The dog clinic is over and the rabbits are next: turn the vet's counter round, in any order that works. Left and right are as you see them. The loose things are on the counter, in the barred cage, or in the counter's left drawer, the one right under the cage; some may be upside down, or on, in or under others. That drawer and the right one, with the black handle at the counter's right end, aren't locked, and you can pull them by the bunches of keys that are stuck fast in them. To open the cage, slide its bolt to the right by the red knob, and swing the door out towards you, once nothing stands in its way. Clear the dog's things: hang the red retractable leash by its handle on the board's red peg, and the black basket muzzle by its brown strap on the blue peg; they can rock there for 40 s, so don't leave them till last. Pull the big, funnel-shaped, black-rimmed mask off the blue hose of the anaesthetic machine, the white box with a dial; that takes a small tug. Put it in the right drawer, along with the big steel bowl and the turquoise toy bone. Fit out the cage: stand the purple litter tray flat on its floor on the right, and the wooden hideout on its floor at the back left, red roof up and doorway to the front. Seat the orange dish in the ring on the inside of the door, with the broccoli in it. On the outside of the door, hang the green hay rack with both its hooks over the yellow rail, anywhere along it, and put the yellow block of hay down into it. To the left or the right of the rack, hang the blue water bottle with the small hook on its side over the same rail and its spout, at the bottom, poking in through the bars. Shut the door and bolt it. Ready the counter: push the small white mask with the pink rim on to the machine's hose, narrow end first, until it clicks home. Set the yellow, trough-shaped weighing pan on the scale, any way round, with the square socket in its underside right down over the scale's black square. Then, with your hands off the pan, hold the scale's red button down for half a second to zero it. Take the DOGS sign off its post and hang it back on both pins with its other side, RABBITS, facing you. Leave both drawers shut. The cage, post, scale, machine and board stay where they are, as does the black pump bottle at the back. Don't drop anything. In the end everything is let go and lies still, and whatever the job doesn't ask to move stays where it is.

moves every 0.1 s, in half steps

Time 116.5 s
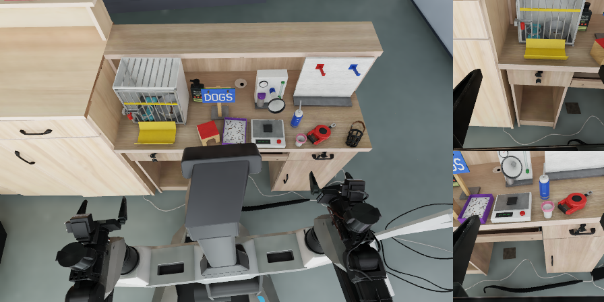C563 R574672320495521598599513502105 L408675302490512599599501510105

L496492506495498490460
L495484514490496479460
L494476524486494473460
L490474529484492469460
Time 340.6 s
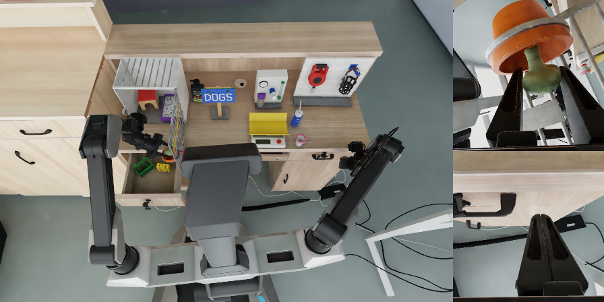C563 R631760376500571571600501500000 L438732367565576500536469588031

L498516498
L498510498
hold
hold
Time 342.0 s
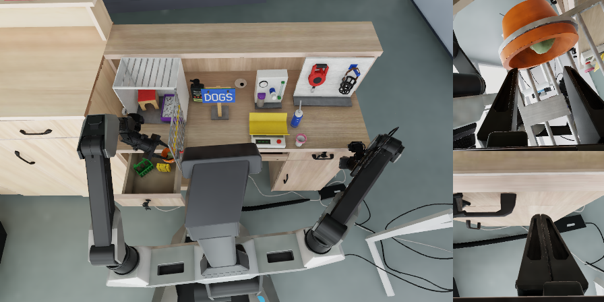C563 R631760376500571571600501500000 L435729365565576498537471588040

L453430482503496510500
L477444458503498518500
L499462438502498524500
L509472433502498524500
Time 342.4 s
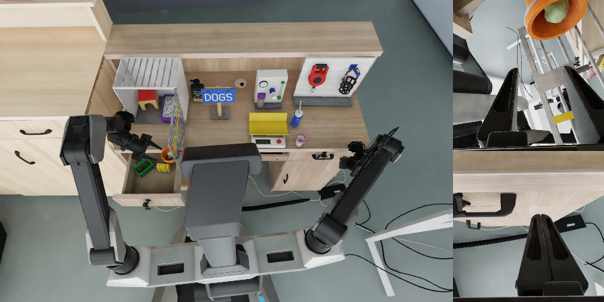C563 R631760376500571571600501500000 L430720357554584501538474589040

L520472429502500524500
L518472429502500526500
L518472429502502526500
L522474432502502528500
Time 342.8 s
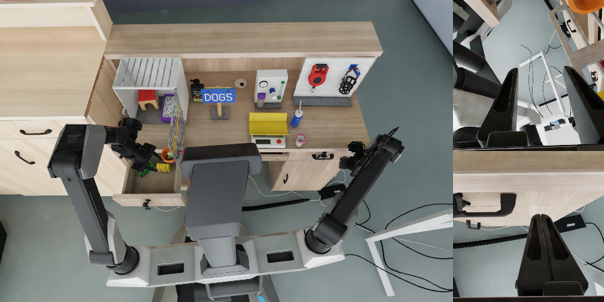C563 R631760376500571571600501500000 L432715344537593502541482589040

L524476432503502532500
L520482451504502522500
L523484464506504523500
L525488468507502533500
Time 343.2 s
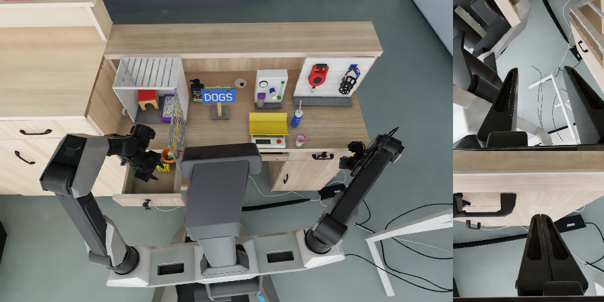C563 R631760376500571571600501500000 L436712335517598505543488589040

L536488473509504535500
L537486485513506535500
L540490505515508533500
L543494517515508533500
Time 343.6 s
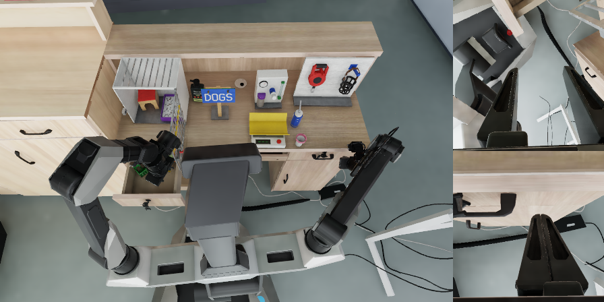C563 R631760376500571571600501500000 L442709334491599515548491588040

L544502530517506534500
L545506538517508534500
L545510542515508533500
L545510544515506533500
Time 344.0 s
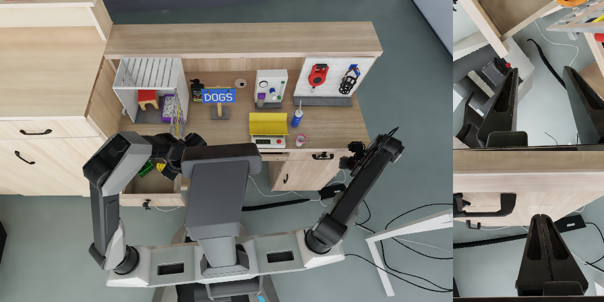C563 R631760376500571571600501500000 L449710341468591527552493585040

L545510544515506533500
L543510544515506533500
L530506526510504521500
L526506522509504517500
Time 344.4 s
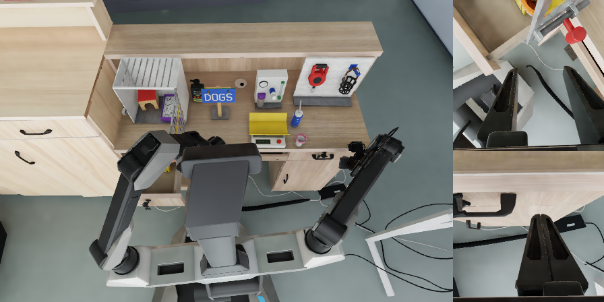C563 R631760376500571571600501500000 L455711348452580535556497583040

L522500526511502519500
L526504526509502517500
L519508518505502514500
L515504515507502511500
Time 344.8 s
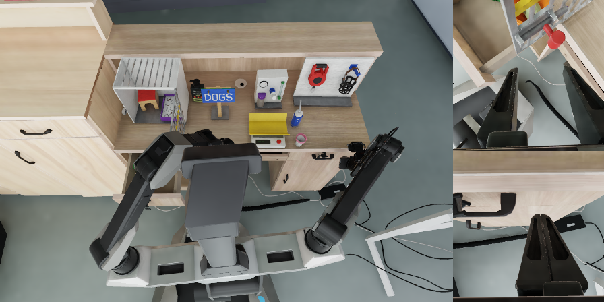C563 R631760376500571571600501500000 L459712353444573540557499582040

L513500513507502509500
L513500513505502508500
L513502513505502510500
L513502511505502510500
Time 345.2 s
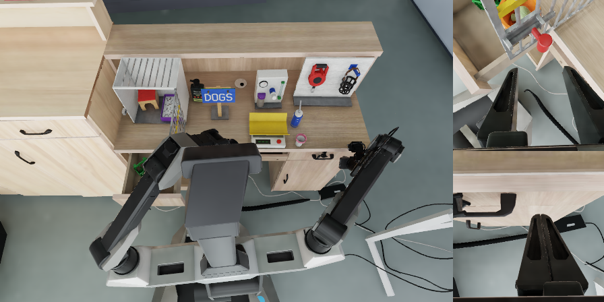C563 R631760376500571571600501500000 L461712355440567543558499582040

L513502511503502508500
L509500507
L504500504
hold
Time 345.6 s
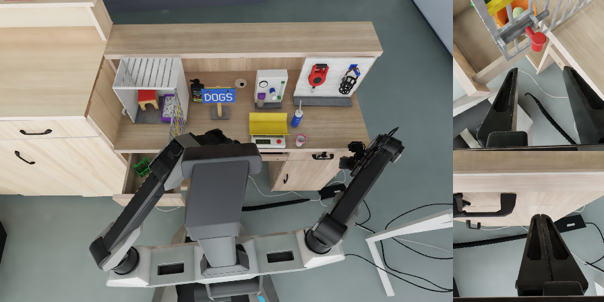C563 R631760376500571571600501500000 L462712356438565544558500581040

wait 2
L487512513
L474528524
L462538525
L456538529
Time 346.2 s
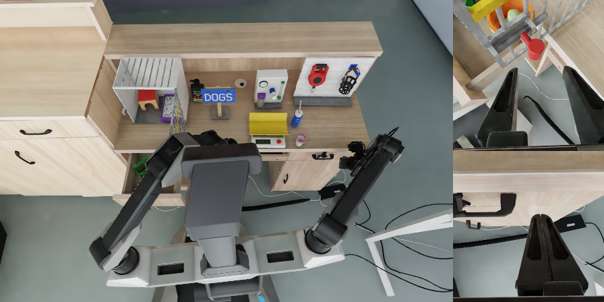C563 R631760376500571571600501500000 L460717359439565545560500580040

L462530523
L470524518
L483512509502500502460
L492504503502500502460
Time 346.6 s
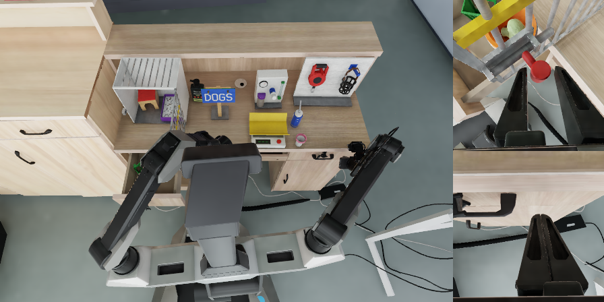C563 R631760376500571571600501500000 L454722363438564545559500581020

L498500500500500500476
L500500502500500500485
L500500502500500500485
L500500502500500500485
L486500501500506500490
L470498500500512500490
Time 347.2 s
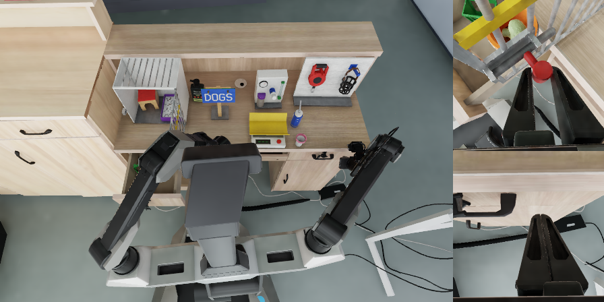C563 R631760376500571571600501500000 L452722363439564547562501579016

L452500498502514498490
L442500499502514500490
L436500503502514500490
L431498505502514498490
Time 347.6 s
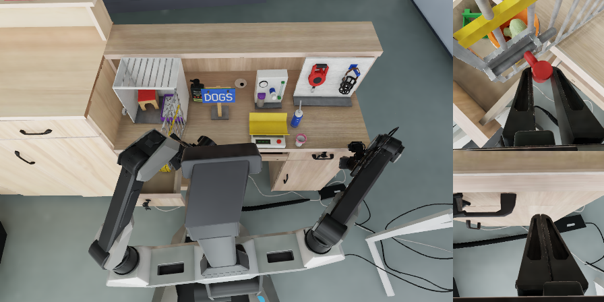C563 R631760376500571571600501500000 L443722362447565555573502569016

L427498510502514498490
L427498514504514498490
L422498522504514498490
L416498527504514498490
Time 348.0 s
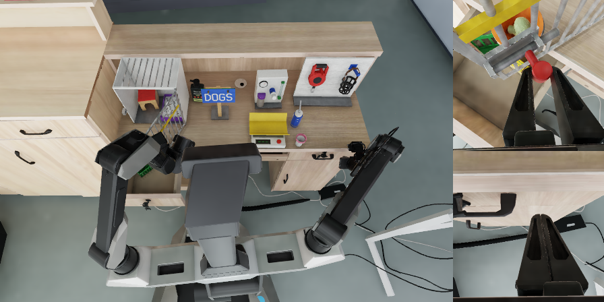C563 R631760376500571571600501500000 L431722365456565562583503556016

L438498521504506496490
L444496528506508496490
L441498535504518500490
L437498537504516498490
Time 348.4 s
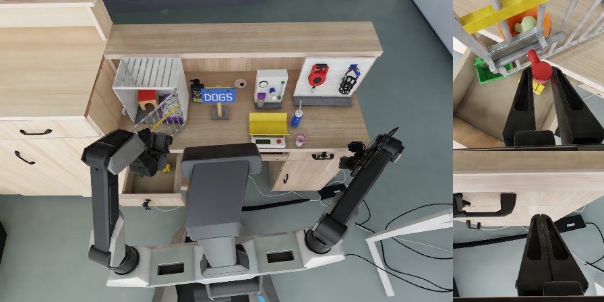C563 R631760376500571571600501500000 L420722370464565567589502546016

L440496543504514496490
L440496549504518498490
L444496548504516498490
L447496554504516498490
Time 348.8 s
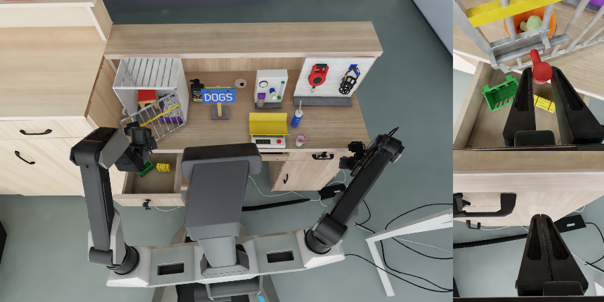C563 R631760376500571571600501500000 L410722378475565572595501532016

L449498560504518500490
L455496559504516500490
L461496561502516500490
L460496567502520498490
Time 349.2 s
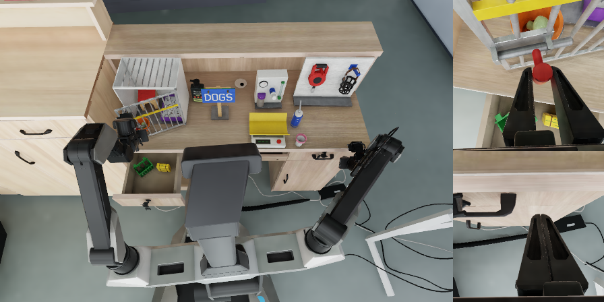C563 R631760376500571571600501500000 L402722389486565574598501517016

L467496566504518498490
L471496558504514500490
L478496548502510500490
L485496543502510500490
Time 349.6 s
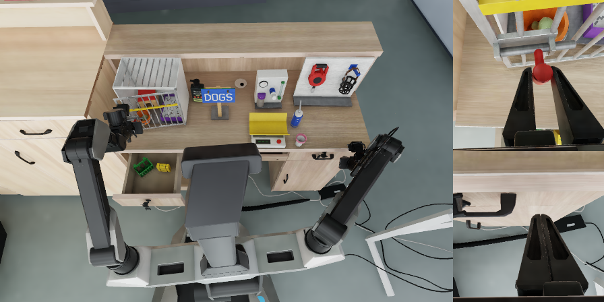C563 R631760376500571571600501500000 L398722399495565576600501505016

L487496535502508500490
L492496529502506498490
L492496521
L494494520504502500490
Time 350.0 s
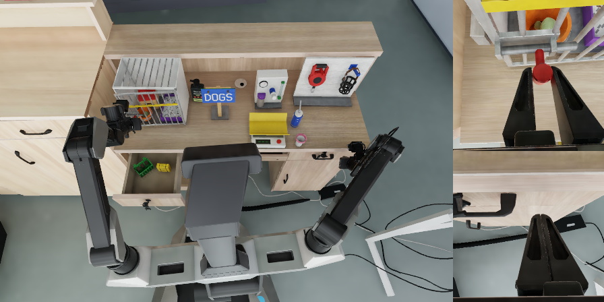C563 R631760376500571571600501500000 L397722403499565576600501501016

L497496518502504500490
L496496520502504500490
L496496520502504498490
L497494518
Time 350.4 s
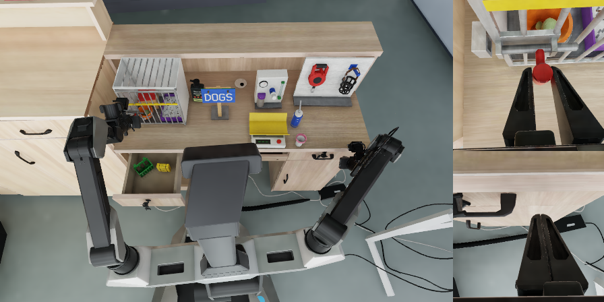C563 R631760376500571571600501500000 L397722406502565576600501497016

L497496512
L498496506
L498496504
L500496504
L500496504
L500496504
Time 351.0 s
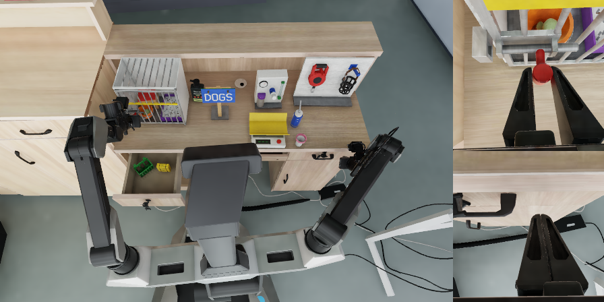C563 R631760376500571571600501500000 L397722407502565576600501497016

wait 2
L494498502
L488498501
L488498501
L484498503
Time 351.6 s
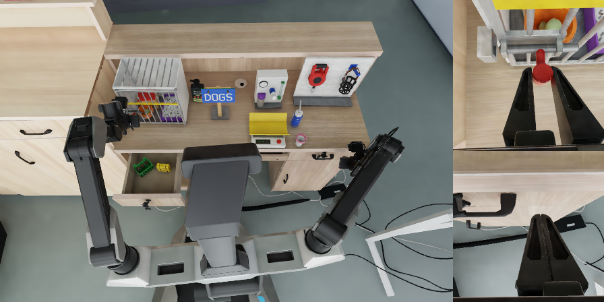C563 R631760376500571571600501500000 L396722407502565576600500497016

L482500503
L484498501
L486496503
L484498503
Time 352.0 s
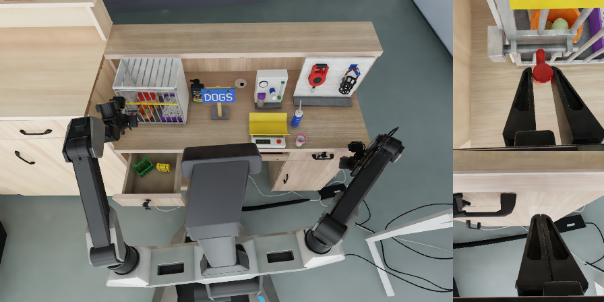C563 R631760376500571571600501500000 L393722407502565576600500497016

L486498501
L486496503
L484498503
L486498503
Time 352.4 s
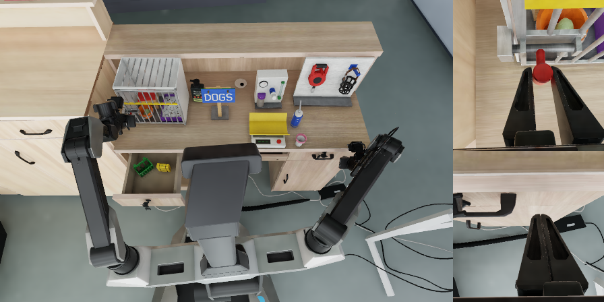C563 R631760376500571571600501500000 L392722407502565576600500497016

L490496501
L490496501
L490496503
L490496501
L490496501
L490496501
L490498501
L490498501
L490498501502500502522
L490496501502500502522
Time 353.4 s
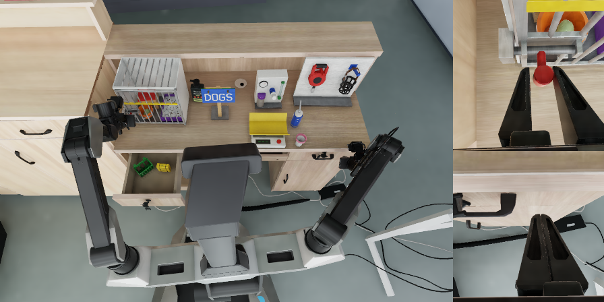C563 R631760376500571571600501500000 L391721408502564577600500498027

L490498499500500502517
L500506494
L504506496
L504506496
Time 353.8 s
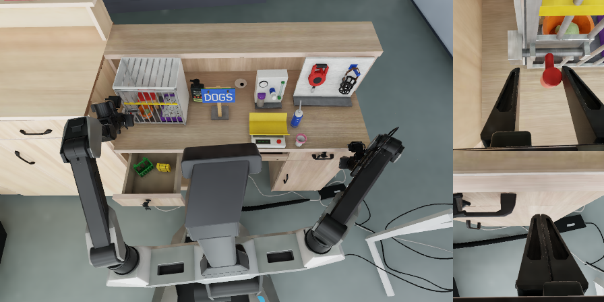C563 R631760376500571571600501500000 L390721408501564577600501498037

L504504498
L502484476
L502464456
L524454454503498490540
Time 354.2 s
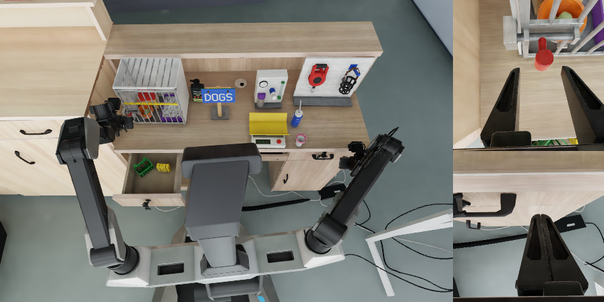C563 R631760376500571571600501500000 L391718402502565576600499498044

L543454463506494478540
L536476475503496484540
L549490492501498482531
L564496501502494472519
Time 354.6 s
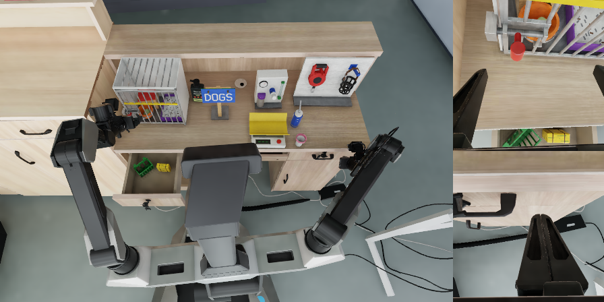C563 R631760376500571571600501500000 L398712399507562578599484503098

L558496503504498478506
L560498503504498478500
L568496505504494470500
L554498504504496478500
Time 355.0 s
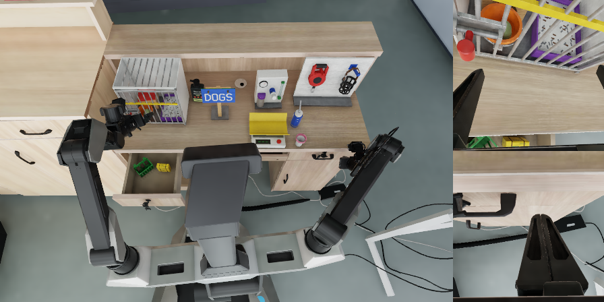C563 R631760376500571571600501500000 L410711400515557581594467505101

L560500501502498480500
L568498503502494472500
L554498502504496478500
L560502503504498478500
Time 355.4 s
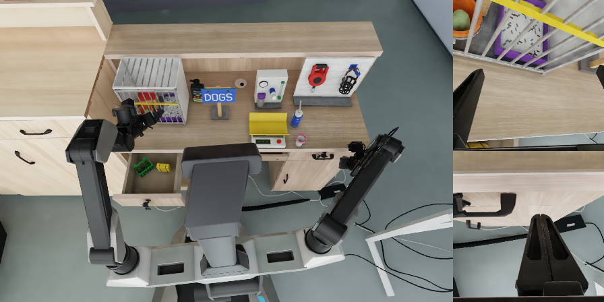C563 R631760376500571571600501500000 L422710401523551583587451506101

L566500503502494472500
L552502502502496480500
L560500501504498480500
L566496503504492472500
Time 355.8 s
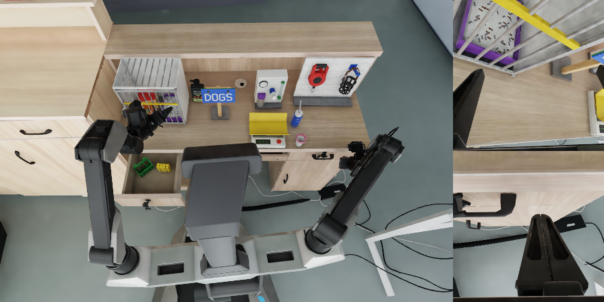C563 R631760376500571571600501500000 L433709402528545585576436509101

L552500502502496478500
L560502501502498478500
L566496505504494472500
L554500504504496480500
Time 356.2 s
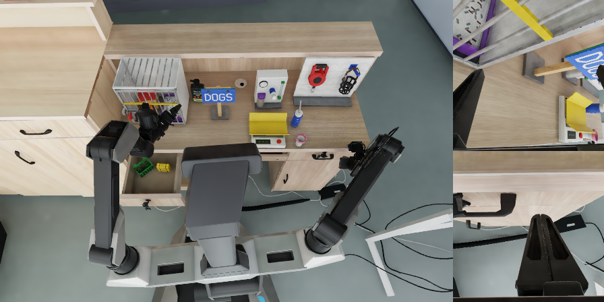C563 R631760376500571571600501500000 L444709403532538587564423510101

L562498503504496478500
L568494505504492470500
L554498504504496478500
L560500503504498478500
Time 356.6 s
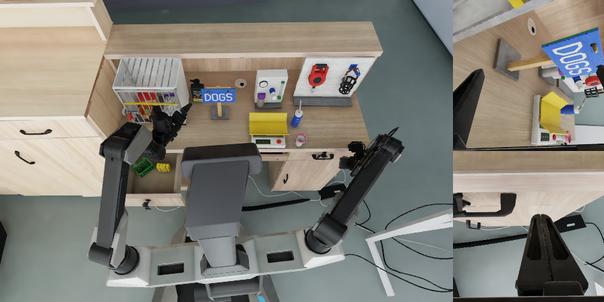C563 R631760376500571571600501500000 L456708403535530588549413510101

L566494505504494470500
L554496504504496478500
L562498501504496478500
L568492505506492470500
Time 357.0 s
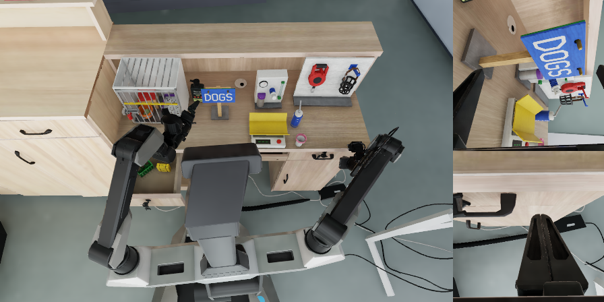C563 R631760376500571571600501500000 L466707405535522591531406510101

L556496504506496478500
L556500501504498480500
L552494504504494478500
L550492504504496480500
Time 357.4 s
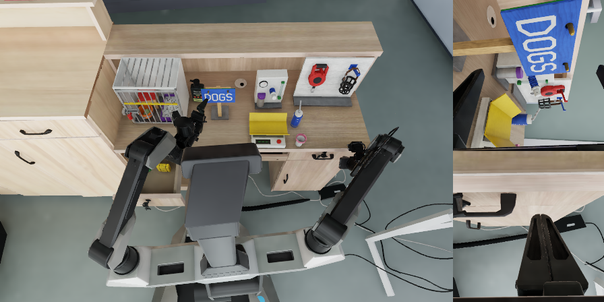C563 R631760376500571571600501500000 L476706406535514593517402509101

L538498501503498486500
L530496502503498488500
L524498502501496488500
L522498502503498488500
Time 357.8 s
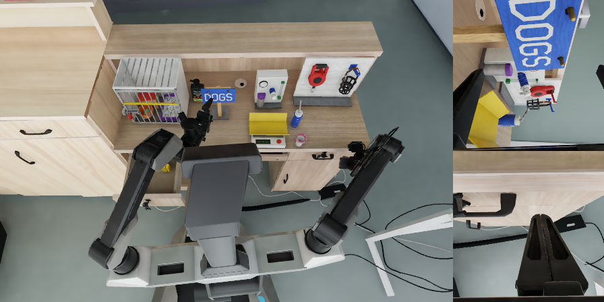C563 R631760376500571571600501500000 L482706406534510593508401508101

L522498500503500490500
L518498501501498492500
L516496501501496492500
L518496501503498492500
